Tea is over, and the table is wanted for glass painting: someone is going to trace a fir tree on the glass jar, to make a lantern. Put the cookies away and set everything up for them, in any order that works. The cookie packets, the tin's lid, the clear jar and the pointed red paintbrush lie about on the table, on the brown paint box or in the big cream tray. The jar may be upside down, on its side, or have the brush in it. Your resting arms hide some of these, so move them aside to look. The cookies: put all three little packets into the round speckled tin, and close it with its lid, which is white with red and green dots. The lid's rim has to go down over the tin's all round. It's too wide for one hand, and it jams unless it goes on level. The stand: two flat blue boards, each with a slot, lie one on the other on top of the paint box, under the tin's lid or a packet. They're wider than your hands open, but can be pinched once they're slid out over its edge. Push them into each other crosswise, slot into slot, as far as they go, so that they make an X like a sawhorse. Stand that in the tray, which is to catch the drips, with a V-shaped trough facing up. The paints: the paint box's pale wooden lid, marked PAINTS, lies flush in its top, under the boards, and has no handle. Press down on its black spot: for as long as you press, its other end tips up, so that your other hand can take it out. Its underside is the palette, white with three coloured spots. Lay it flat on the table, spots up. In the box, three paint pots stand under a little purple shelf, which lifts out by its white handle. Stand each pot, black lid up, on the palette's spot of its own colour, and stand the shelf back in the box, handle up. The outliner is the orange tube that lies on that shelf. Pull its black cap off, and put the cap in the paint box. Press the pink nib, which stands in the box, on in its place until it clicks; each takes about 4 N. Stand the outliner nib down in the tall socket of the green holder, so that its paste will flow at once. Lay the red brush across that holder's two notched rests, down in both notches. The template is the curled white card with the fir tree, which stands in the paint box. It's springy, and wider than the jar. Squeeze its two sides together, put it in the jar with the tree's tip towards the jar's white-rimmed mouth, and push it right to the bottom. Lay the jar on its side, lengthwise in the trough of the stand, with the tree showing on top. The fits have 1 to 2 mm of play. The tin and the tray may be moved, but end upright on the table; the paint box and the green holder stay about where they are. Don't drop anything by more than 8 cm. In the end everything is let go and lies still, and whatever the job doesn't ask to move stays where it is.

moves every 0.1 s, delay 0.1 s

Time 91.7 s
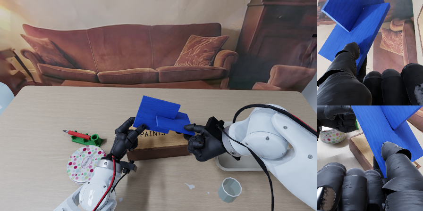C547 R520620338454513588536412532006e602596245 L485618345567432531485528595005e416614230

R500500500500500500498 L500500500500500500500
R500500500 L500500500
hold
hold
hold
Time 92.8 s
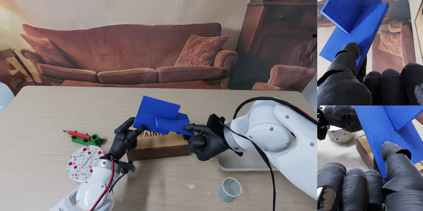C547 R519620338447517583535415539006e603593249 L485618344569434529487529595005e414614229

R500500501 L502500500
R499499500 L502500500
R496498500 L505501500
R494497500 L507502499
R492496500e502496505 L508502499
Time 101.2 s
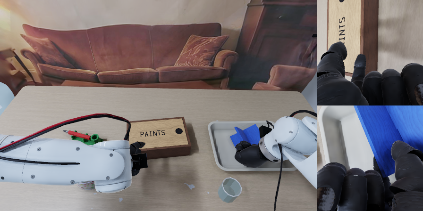C547 R584656341552567552575434510025e608591242 L483641333546524586459591496031e401566286

R501501499
R501501499
R501501499
R501501499
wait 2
R495483494500499498500
R488465490501499496500
R493449509511491484500
R502446527519484473500
R502448534522482469500
R498453532521482469500
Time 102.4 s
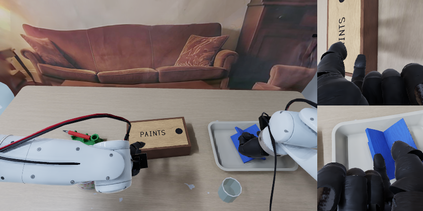C547 R585634348560534572547412503025e612584243 L483641333546524586459591496031e401566286

R489464527520481469540
R484471524520481469540
R476480518519481469523
R472484515519481469506
R464490509518481470500
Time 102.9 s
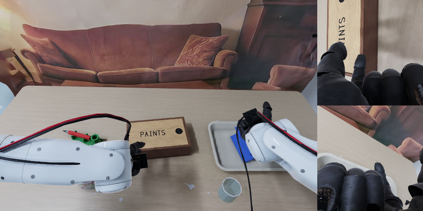C547 R580619359539478589499403477067e612582247 L483641333546524586459591496031e401566286

R463493505518481470500
R457496499518480470500
R454497495519480470500
R450500491518480470500
R451501490518480470500
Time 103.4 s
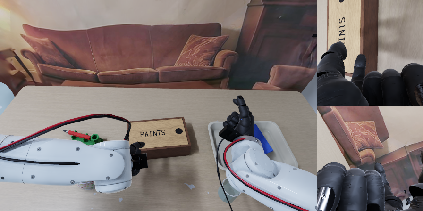C547 R558613360484440578465430438068e609586249 L483641333546524586459591496031e401566286

R453502488518479470500
R457502487518479470500
R460504486517478470500
R461504486516478470500
R466504486515478469500
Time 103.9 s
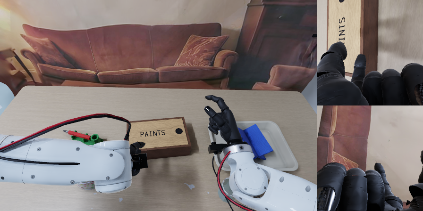C547 R534612353427444539470475408068e607587252 L483641333546524586459591496031e401566286

R469504487515477469500
R476505490514478468500
R480505493513479468500
R488504497511479467500
R492505499511479466500
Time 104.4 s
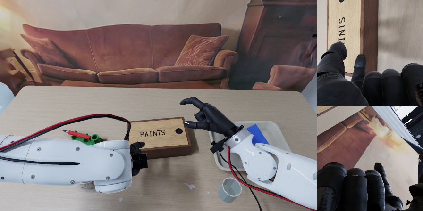C547 R519616346401492492507507400068e609580257 L483641333546524586459591496031e401566286

R498505502511481465500
R499507503510481465500
R502508505509483464500
R504511508509484463500
R507514510509485463500
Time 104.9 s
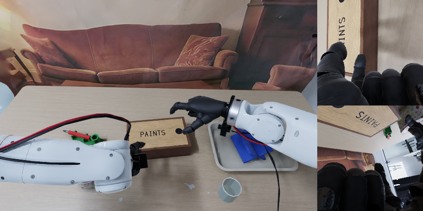C547 R519622346425556464545504411068e609571266 L483641333546524586459591496031e401566286

R509518512509487463500
R514523515509489462500
R516525516508490461500
R517528517508491460500
R516531517508491461500
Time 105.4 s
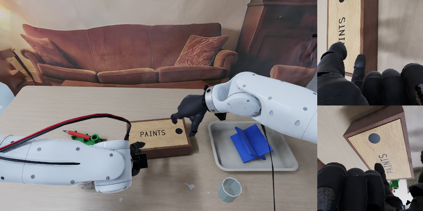C547 R526635352488593465558478421068e601566278 L483641333546524586459591496031e401566286

R509526510505494475500
R503519504502497489500
R504516502501500496500
R501518500
R500519499
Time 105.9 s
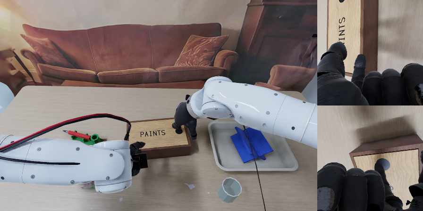C547 R530646356520594472554466423068e592567286 L483641333546524586459591496031e401566286

R500518499
R501512499
R501505499
hold
hold
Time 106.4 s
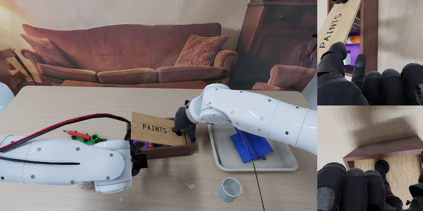C547 R530651356520594472554466423068e591569286 L483641333546524586459591496031e401566286

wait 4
Re500514494
Re498528488
R499501499e496534485
R498502498e493534485
R498501498e490533484
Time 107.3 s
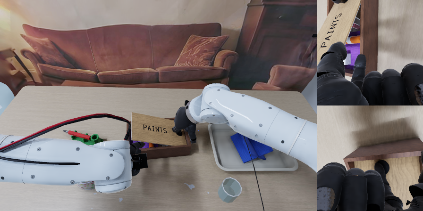C547 R530651356521594472554465424068e590579282 L483641333546524586459591496031e401566286

R498501498e487533484
R498501498e484531484
R498501498e482530485
R498501499e479528485
R498501499e483520489
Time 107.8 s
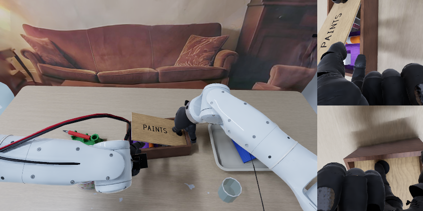C547 R530651356521594472554465423068e583593275 L483641333546524586459591496031e401566286

R498501498
R499501498
hold
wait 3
L503502512
L506503524
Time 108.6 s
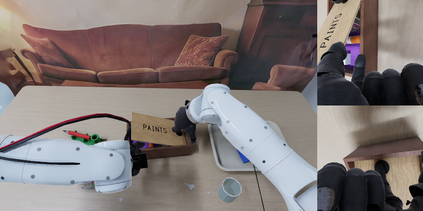C547 R530651356520594472554466423068e580597272 L483642334546525585459591496031e402565286

L505502528
Re506493504 L504501524e512492510
Re508492505 L504502521e512491510
L502502522
L500503513500500501467
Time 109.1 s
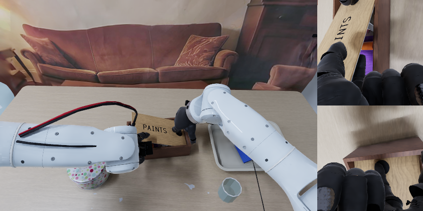C547 R530651356520594472554466423068e581596273 L486643344546524585460591496031e406564290

L499501506500500501467
L500499502500500500494
hold
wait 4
R505484500
R510467500
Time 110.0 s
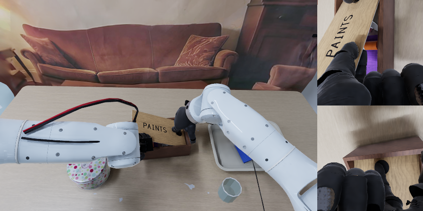C547 R530650355520594471554465424068e583595272 L486643347546525585459591496003e408564290

R526460494505508508506
R539463483508516515506e554491459
R553475468508522518500e564488436 L499491499500500497500e495491500
R552478464510523520500 L499483497501500493500e488487496
R554482461510523521500 L498478493503500486500
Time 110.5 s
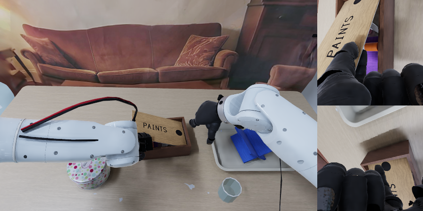C547 R546635347492597478540483410073e601590256 L486641346547523585462593496002e406563290

R553483461509523520500 L498480489504500480500
R534490475505514511500 L497488491502500487500
R513497489501504502500 L502483491511504488500
R501498498 L509470491523508484500
R501496502 L507470486528511485500
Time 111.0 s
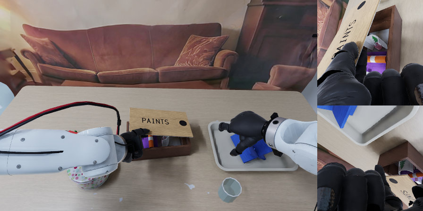C547 R562631334466594492518499402073e618575231 L487630344554495584489599513002e395561282

R501497502 L509471486531512488500
R501497502 L510474487532514490500
R501497502 L510478487531515491500
R501497502 L507483487531516493500
R501497502 L509485486530518494500
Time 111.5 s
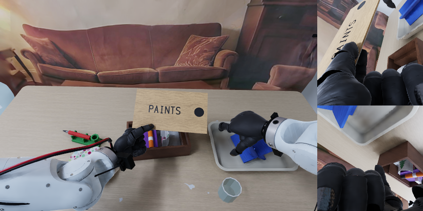C547 R562631334466594492518499402073e618575231 L494612338565438543522570568002e390567276

R501497502 L509489485530520496500
R501498502 L508491485530521497500e511520501
L508494485530522499500e512521501
L507493486530521499500
L507492486530522502500
